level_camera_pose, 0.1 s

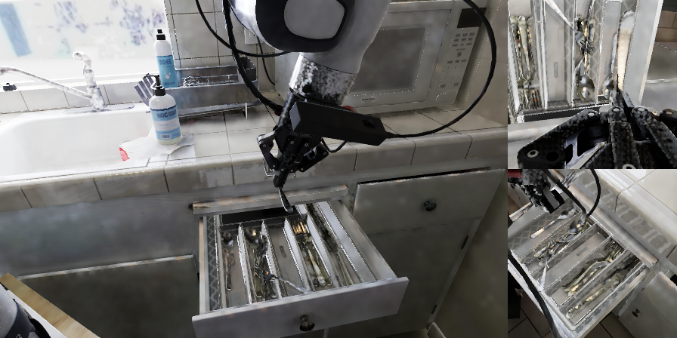R 35 276 433, -30 95 6, -94 -29 -19, 5. Camera 311, -2 50 87, 100 4 0
R509569358470595506406471481005

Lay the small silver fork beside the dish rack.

R503561363470595510406472479000
